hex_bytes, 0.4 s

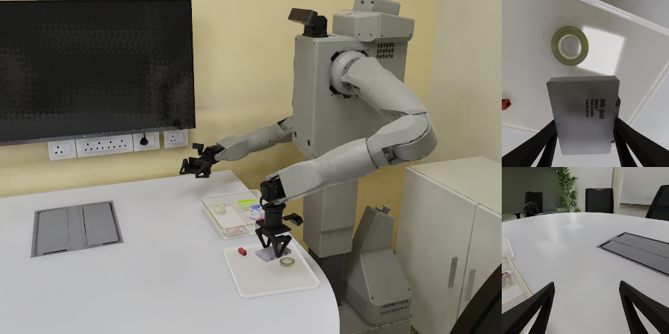R -255 742 1948, -42 9 -90, -91 1 42, 74. L 70 803 1421, 0 100 -1, 55 -1 -84, 61. Camera 888, 0 34 94, 100 0 0

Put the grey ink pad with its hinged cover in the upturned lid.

8008008008008008002D87B095E9577F58077C078B
